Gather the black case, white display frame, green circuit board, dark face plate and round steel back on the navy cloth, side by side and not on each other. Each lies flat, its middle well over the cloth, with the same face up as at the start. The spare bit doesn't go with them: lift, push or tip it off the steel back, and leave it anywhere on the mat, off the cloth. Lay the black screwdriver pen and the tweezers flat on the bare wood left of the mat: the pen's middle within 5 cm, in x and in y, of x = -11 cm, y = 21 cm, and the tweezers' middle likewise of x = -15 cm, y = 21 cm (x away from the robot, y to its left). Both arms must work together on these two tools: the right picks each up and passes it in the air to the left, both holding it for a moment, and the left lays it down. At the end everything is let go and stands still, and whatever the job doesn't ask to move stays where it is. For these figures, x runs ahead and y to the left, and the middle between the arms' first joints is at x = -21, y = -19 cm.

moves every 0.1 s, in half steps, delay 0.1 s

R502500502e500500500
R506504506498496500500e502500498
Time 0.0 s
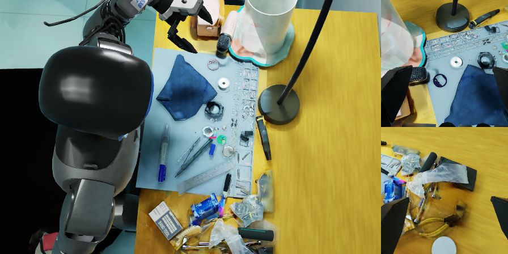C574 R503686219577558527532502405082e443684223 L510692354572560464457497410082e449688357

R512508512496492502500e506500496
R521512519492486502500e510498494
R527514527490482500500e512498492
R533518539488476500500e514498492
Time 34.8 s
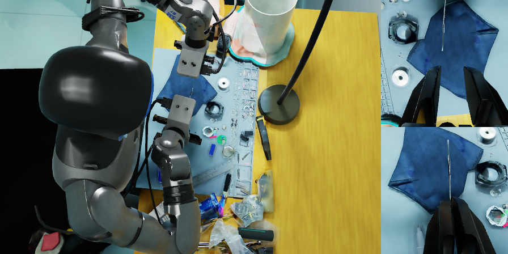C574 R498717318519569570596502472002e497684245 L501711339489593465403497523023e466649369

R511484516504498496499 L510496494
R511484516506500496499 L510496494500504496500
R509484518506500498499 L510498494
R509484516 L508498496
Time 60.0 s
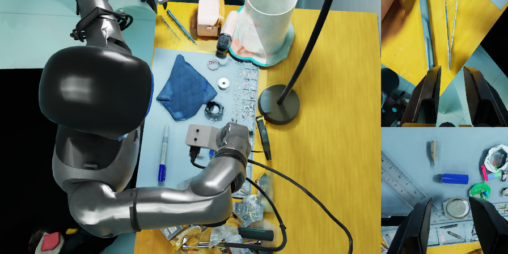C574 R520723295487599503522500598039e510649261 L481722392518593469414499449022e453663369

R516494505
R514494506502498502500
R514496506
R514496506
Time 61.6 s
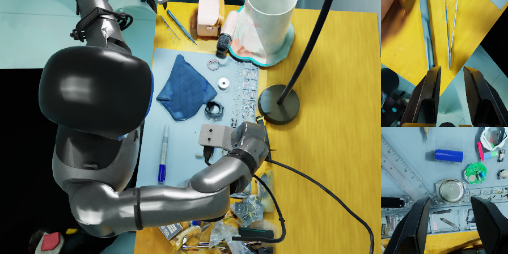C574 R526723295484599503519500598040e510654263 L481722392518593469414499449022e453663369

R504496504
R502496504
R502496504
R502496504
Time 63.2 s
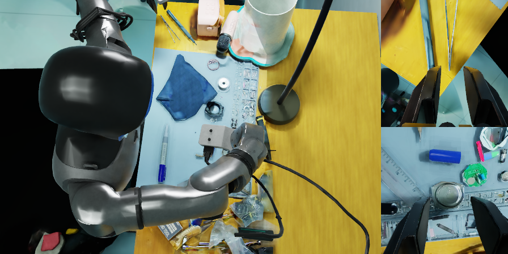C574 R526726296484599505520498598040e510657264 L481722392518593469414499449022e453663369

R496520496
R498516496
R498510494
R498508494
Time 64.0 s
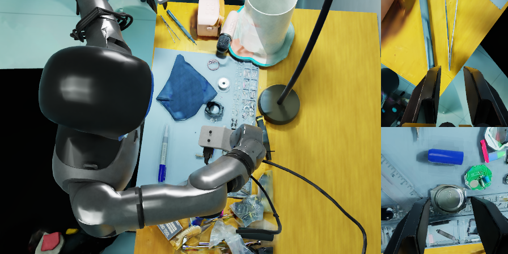C574 R526729296484599505519499598040e509659265 L481722392518593469414499449022e453663369

R498504498
R498504498
R498504498
R498502498500498502481
R498502498500498502481
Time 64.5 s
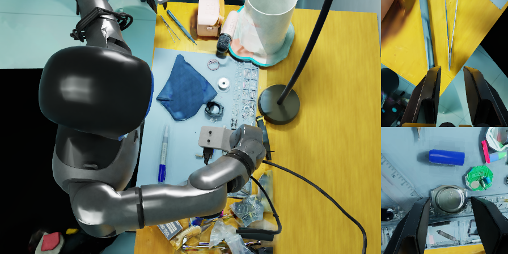C574 R526729296484599505519498598038e509659265 L481722392518593469414499449022e453663369

R498502498498498500488
R498502498498500500488
R498502498498500500488
R500492498
R500484498
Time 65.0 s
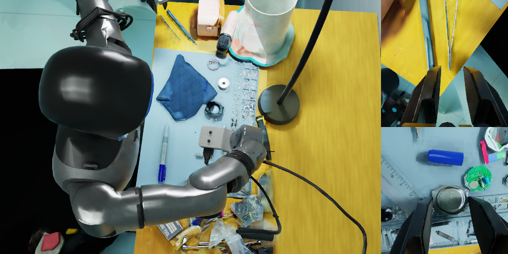C574 R526729296484599505519498598035e509659265 L481722392518593469414499449022e453663369

R498462500
R504444504
R502456508
R498478510
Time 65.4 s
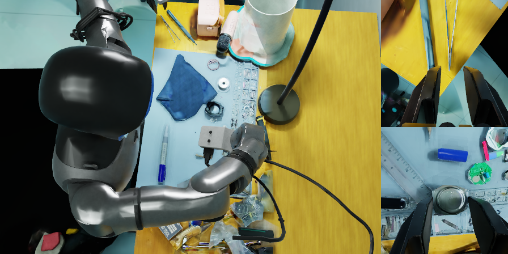C574 R526724295484599502518500598035e510655263 L481722392518593469414499449022e453663369

R500490510
R504490510
R504490510
R504490510
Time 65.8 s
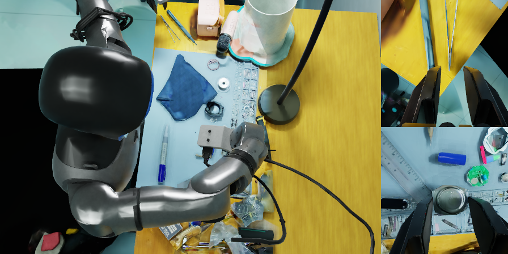C574 R525723295483598503518500598035e510654263 L481722392518593469414499449022e453663369

R504492508
R502494504
R502496502
hold
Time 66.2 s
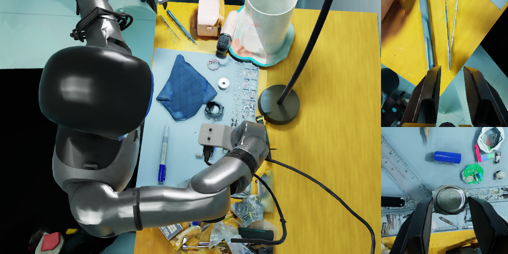C574 R526722296483599504518499598035e510653263 L481722392518593469414499449022e453663369

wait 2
R491502516500496500490e498502510
R464504553498486500490e493506534
R425506595498474498490e482510563
R390506618498464498490e471512581
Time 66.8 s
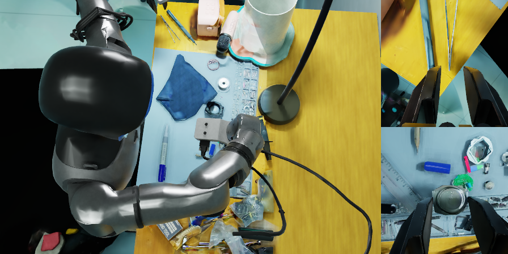C574 R521722302483598503513499599035e509654267 L481722392518593469414499449022e453663369

R370504611496464498490e463514583
R373502591498470500490e460514571
R410498555500482500490e472510545
R459498523500492500490e487504518
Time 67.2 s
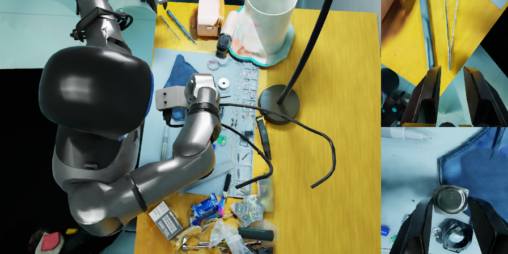C574 R499723321483598498491501600035e503656281 L481722392518593469414499449022e453663369

R486500506
R494502502
R496502502
R496502502
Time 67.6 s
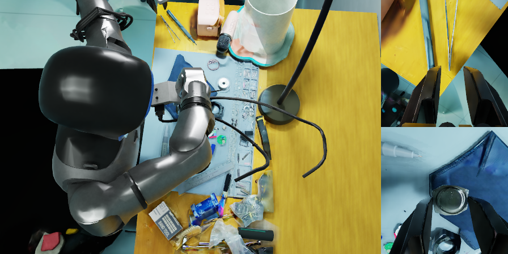C574 R496722323483599497489501599035e502656283 L481722392518593469414499449022e453663369

hold
hold
hold
hold
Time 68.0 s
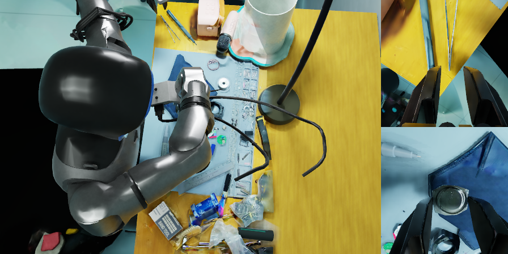C574 R496723323483599497489501599035e502656283 L481722392518593469414499449022e453663369

hold
hold
R500506500
R500512500
R502518498
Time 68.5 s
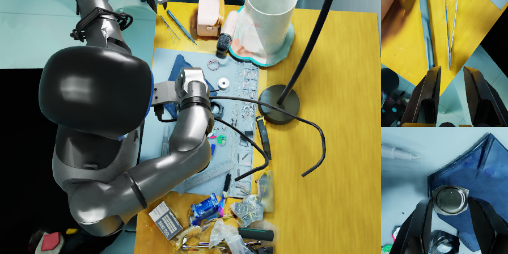C574 R495723323482598498489500599035e502657283 L481722392518593469414499449022e453663369

R502520498
R502518498
R504514498
R504510498
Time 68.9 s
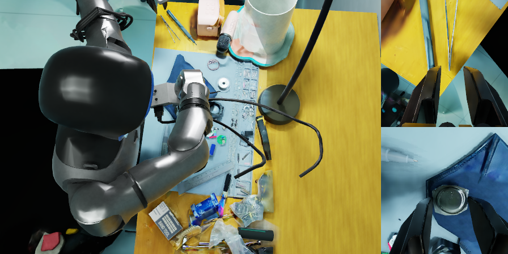C574 R495726323482598497489501599035e501659284 L481722392518593469414499449022e453663369

R502506498500500498514
R502504498500500498510
R502504496500500498506
R502502496
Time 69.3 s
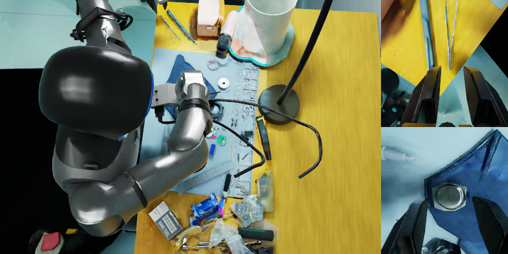C574 R495727323483599498489500599044e501660284 L481722392518593469414499449022e453663369

R502502496
R504502498
R504492500
R500484500
